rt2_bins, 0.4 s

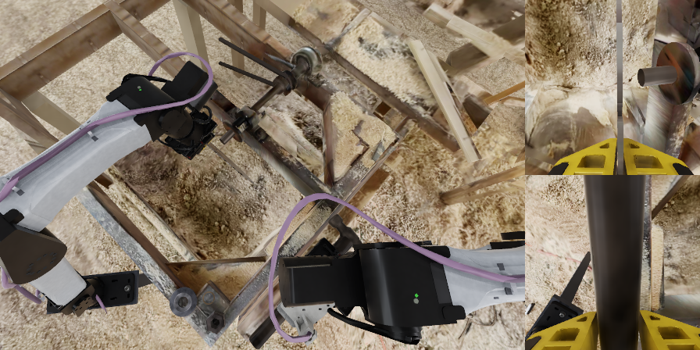R 4 -118 211, -5 8 -100, 78 62 1, 26. L 324 94 140, 17 -18 -97, 65 -72 25, 2. Camera 55 6 722, 29 -8 -96, -10 -99 5

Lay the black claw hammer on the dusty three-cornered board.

0 128 128 128 127 128 128 255 140 116 131 128 128 128 255
